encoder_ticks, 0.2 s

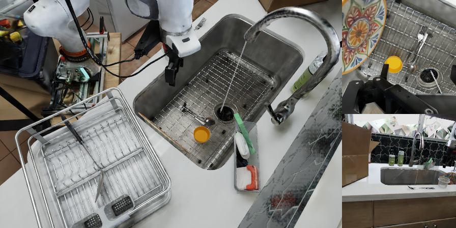R joints -43 -9 9 -130 0 125 -11, 420 -286 352, 2 -6 -100, 39 92 -5, 88. Camera 367 -756 976, 3 46 -89, 100 -8 0
1559,1949,2153,566,2042,3475,1921,88

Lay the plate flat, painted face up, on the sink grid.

1535,2004,2138,616,2005,3454,1982,88
